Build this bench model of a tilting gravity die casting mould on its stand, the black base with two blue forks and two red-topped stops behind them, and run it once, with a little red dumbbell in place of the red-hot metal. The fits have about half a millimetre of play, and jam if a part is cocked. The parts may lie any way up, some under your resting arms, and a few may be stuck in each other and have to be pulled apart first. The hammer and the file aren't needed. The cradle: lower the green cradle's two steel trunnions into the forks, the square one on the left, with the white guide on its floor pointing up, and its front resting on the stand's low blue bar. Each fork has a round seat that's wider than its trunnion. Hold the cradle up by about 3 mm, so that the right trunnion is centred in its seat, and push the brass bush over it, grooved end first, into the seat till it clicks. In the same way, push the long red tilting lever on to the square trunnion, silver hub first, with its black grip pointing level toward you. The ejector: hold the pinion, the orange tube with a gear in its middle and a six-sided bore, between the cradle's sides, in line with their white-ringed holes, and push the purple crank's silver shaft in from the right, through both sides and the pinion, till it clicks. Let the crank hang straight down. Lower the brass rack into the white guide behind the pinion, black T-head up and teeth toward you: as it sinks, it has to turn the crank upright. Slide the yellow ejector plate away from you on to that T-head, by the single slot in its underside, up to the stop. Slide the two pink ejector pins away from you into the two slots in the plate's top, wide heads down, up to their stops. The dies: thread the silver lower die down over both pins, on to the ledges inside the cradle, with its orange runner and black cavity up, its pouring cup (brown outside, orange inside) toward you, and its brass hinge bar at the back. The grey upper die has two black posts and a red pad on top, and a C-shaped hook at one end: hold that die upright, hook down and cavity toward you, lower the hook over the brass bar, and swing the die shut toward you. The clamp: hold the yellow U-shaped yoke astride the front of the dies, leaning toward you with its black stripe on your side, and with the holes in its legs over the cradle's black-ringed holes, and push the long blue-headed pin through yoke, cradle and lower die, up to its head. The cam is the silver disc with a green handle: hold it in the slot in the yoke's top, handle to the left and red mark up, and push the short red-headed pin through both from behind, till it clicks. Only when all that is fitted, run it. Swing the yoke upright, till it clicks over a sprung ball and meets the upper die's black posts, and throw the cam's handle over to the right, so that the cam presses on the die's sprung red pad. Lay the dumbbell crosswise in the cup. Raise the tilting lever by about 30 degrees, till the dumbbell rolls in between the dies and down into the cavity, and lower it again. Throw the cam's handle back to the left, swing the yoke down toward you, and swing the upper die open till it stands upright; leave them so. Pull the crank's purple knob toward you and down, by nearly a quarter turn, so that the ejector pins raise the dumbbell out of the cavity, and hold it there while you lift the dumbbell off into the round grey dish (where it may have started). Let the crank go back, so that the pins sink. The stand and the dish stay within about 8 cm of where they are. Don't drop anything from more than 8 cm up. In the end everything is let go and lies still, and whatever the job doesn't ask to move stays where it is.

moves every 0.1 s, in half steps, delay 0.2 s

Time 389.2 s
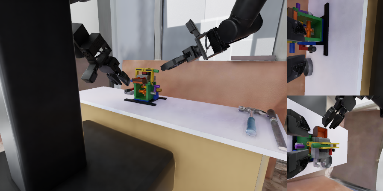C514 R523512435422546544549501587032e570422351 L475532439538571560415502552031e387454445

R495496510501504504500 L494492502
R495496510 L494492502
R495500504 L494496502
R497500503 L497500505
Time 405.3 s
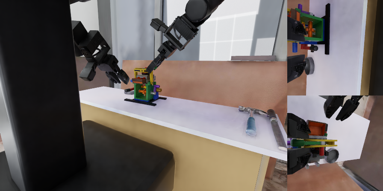C514 R507515441450568554550472582021e572417347 L473530439538571560415502552031e386454445

R489508478527500482500
R489510478528500484500
R490510479528500484500
R494508487515500490500
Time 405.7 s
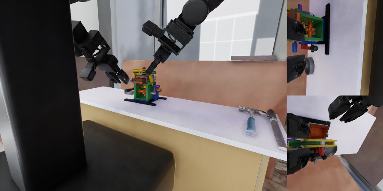C514 R505516438459560569545448573021e570418343 L473530439538571560415502552031e386454445

R492510488512500492500
R494508490519500489500
R492510488517502489500e484520487
R494510490515502490500e484520490
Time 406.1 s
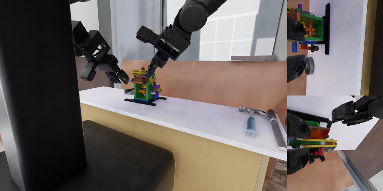C514 R504517436464553577539434564021e568421341 L473530439538571560415502552031e386454445

R495510491516500491500
R497512490518500490500
R495510491512500492500
R498506494
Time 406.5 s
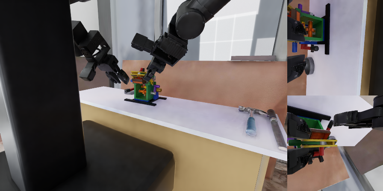C514 R503519434468545584534423554021e565425340 L473530439538571560415502552031e386454445

hold
hold
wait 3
R499502498500500500515
R499502498500500500515
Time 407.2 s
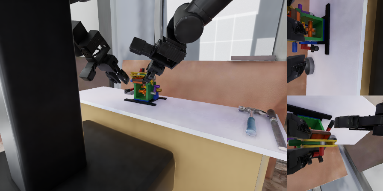C514 R503520433469542585532420551021e564427340 L473530439538571560415502552031e386454445

R500498500500500500511
R501496504500500500505
R501496504
R501496504
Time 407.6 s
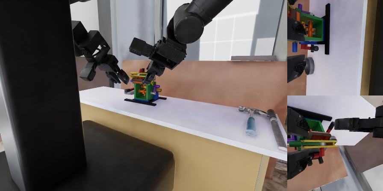C514 R503520433469543585532420552034e564427340 L473530439538571560415502552031e386453445

R501494504
R510482481 L475496516
R522470458 L449494530
R524466445 L436494539
R511474467 L460496521
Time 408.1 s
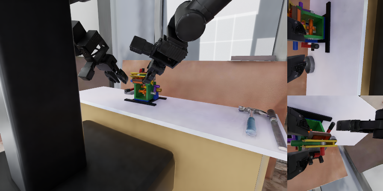C514 R504519430469543585531420552035e565425338 L470529441538571560414502552031e383452447

R513498497504496505500 L460496521
R523514517508494509500 L451492526
R538524523508494506500 L439494533
R530514519505494503500 L459496519
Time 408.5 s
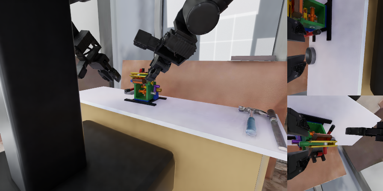C514 R506517423466541585533421552035e566420334 L460528447538570560414502552031e376446451

R516504513 L466496516
R506496510 L470496515
R501494510 L469498516
R501494510 L475498511
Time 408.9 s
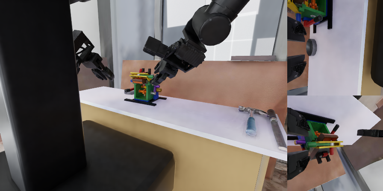C514 R511520425463539584533421551035e566422337 L452527453538570560414502552031e369440455

R502494509 L480498507
R502494509 L484498503
R502494509 L487498503
R502494509 L488500502
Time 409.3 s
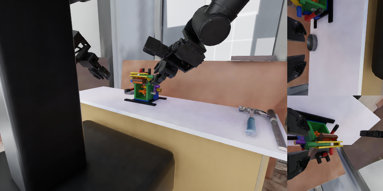C514 R511520425462539584534421551035e566422337 L447527456538570560414501552031e366437456

R502494509 L488500502e489494493
R501494507 L488500502
R498496504 L490498503
L494498502
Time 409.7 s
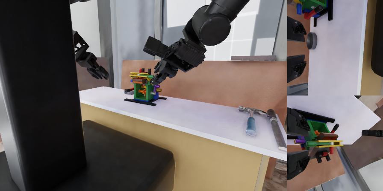C514 R511520426463538584533421551035e566422337 L445527457538571560415501552031e364435457

hold
hold
hold
hold
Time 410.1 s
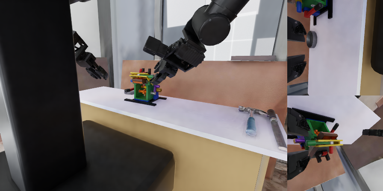C514 R511519426462538585534420551035e566422337 L443526457538571560415501552031e363434457

hold
R500502506502502499494
R496504508502502499494
R492506509502500499495
R495508510
R496508508500500497500
R496508508502502496500
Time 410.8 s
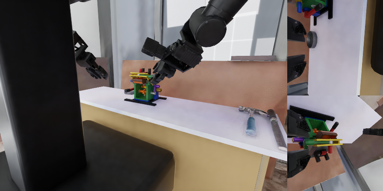C514 R510520428463537585533419549030e566423339 L443526457538571560415502552031e363434456

R494508508
R494506508
R498508510502500499500
R496508508
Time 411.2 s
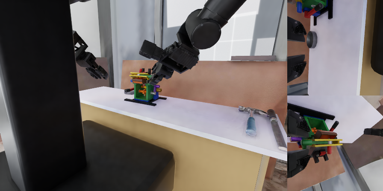C514 R509521431464537586532418548029e565425340 L443526457538571560415502552031e363434456

R498506504500502497500
R500504500
hold
hold
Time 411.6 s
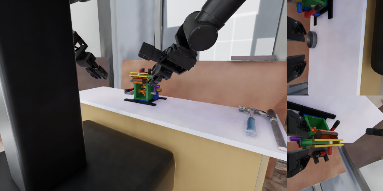C514 R508522432466536587531418547029e564427341 L443526457538571560415502552031e363434456

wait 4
R500500500500500500495
R500500500500500500495
R500500500500500500490
R500500500500500500490
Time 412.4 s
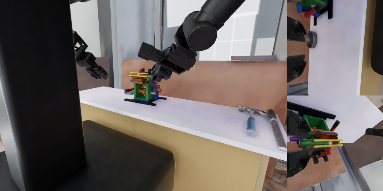C514 R508522432466536587531418547027e564427341 L443526457538571560415502552031e363434456

R500500500500500500490
R500500500500500500490
R500500500500500500492
R500500500500500500493
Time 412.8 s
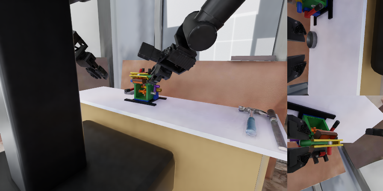C514 R508522432466536587531418547016e564427341 L443526457538571560415502552031e363434456

R500500500500500500495
R500500500500500500495
R500500500500500500505
hold
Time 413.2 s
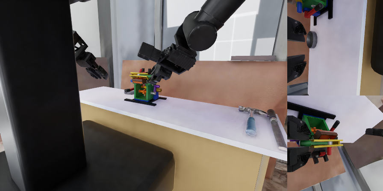C514 R508522432466536587531418547015e564427341 L443526457538571560415502552031e363434456

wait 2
R491490487
R481478474
R470474471
R462474474
R456476479
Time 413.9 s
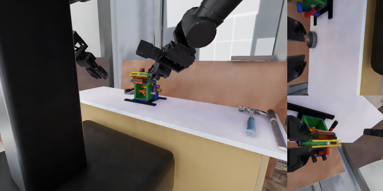C514 R506519430466537587531417547015e564426339 L443526457538571560415502552031e363434456

R453476482498502501500
R451478489
R445478494
R444482503498502501500
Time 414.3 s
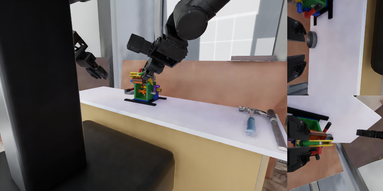C514 R500515427468538587530417547015e564425336 L443526457538571560415502552031e363434456

R444484508498504501500
R445488513500504500500
R449492517499504498500
R454498523496506498500
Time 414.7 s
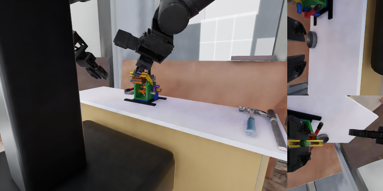C514 R490512428471539588531417547015e561429336 L443526457538571560415502552031e363434456

R461502528497508497500
R468508533496510495500
R474512535495512494500
R481516537495514491500e450546516
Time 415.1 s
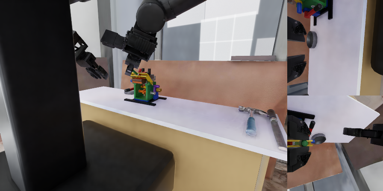C514 R482512433476541588531417547015e555438340 L443526457538571560415502552031e363434456

R487520537494516490500e443546517
R495514522496510495500
R501514520496510495500
R504520523495512491500
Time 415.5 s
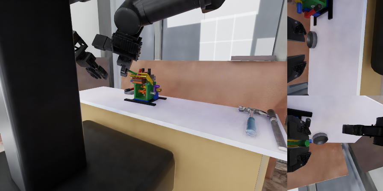C514 R478515440487545588531417547015e545447344 L443526457538571560415502552031e363434456

R504520523495512491500
R506514510496508495500
R509512508496506495500
R511514509495508494500
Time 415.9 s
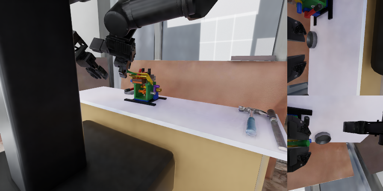C514 R477517445495547588531417546015e539451347 L443526457538571560415502552031e363434456

R512514511496508493500
R511514509498508494500
R512514508496508495500
R512516508495508494500
